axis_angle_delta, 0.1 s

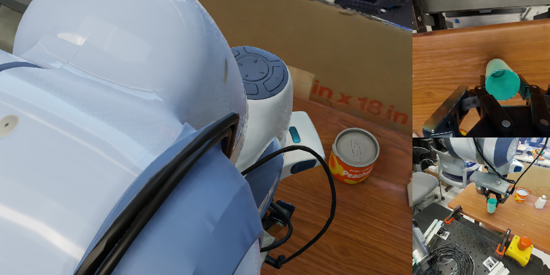R 444 11 62, 0 0 -100, 1 100 0, 50. Camera 107 -126 900, 44 24 -86, 48 -88 0

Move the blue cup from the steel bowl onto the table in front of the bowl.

position: 0.7 -0.2 -0.4; rotation: -0.73 0.32 0.60 0.6; gripper: 1.0
